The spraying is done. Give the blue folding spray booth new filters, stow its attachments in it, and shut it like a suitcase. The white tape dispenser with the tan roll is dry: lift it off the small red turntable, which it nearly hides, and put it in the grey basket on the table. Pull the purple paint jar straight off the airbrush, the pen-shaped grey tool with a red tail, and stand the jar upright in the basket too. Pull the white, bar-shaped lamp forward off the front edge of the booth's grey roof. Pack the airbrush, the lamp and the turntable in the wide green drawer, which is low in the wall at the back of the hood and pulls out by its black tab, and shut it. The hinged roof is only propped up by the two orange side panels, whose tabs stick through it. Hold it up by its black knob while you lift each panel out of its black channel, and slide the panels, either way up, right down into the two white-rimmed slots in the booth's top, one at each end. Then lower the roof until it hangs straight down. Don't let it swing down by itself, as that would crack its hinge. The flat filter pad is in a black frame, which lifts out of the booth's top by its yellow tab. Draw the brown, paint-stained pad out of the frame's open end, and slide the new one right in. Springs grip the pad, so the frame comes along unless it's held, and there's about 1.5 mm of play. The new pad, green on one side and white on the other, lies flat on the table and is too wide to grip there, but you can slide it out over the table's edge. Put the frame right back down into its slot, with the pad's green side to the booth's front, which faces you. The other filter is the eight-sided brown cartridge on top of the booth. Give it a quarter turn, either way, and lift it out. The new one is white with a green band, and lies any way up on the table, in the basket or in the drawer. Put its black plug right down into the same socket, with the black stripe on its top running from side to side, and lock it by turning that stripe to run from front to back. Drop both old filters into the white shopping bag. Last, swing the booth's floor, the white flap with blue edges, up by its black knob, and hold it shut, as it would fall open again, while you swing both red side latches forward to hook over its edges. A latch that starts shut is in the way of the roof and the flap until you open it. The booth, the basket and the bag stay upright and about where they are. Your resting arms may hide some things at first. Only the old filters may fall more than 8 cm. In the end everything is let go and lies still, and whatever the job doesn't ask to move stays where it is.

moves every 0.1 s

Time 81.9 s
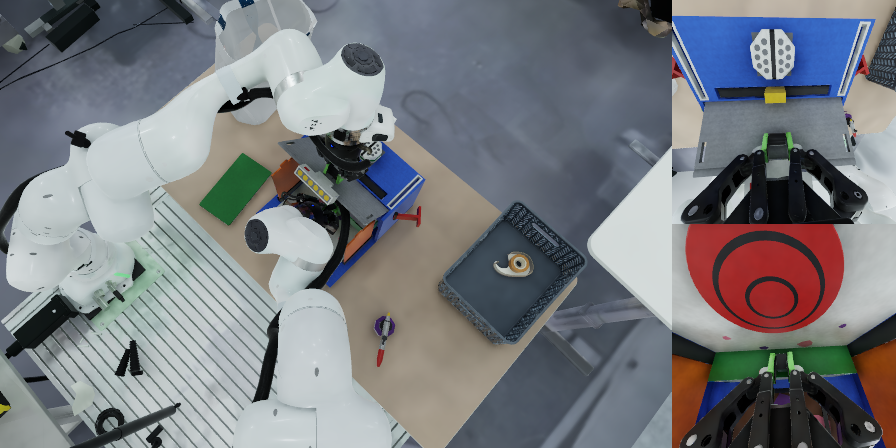C574 R499789343541581541428502569015e494676219 L502735345488598488571500430027e400693323

R480499478
R480499478
R481498479
R490498488500500500520
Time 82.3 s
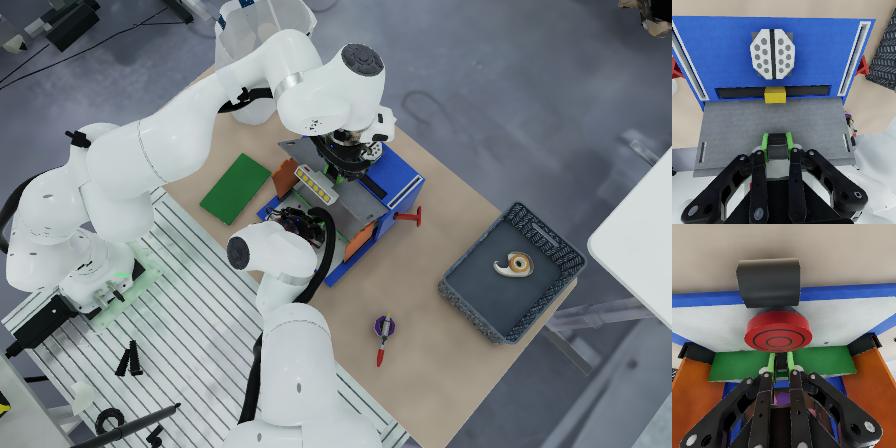C574 R491789334541581541428502569015e491673214 L502735345488598488572500430027e401693323

R498498497500500500520
R503499503500501500519
R499502501500500501511
R498503500
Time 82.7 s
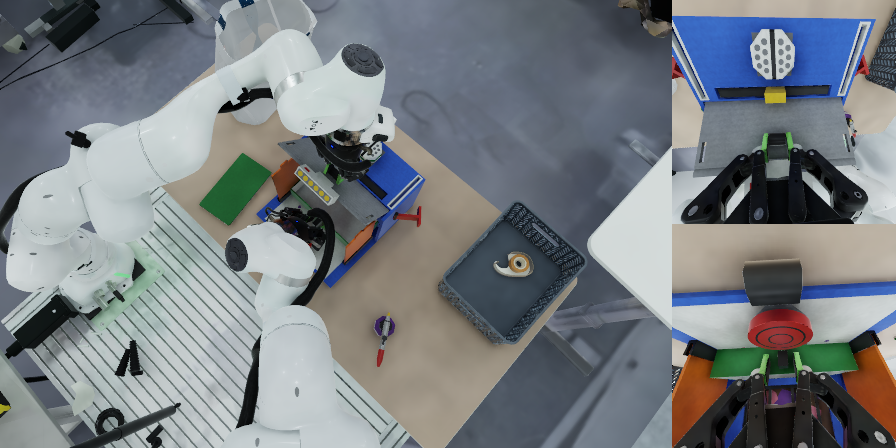C574 R492788334542581541428502569035e491673213 L502735345488598488572500430027e401693323

R498503501
R500502500
hold
hold
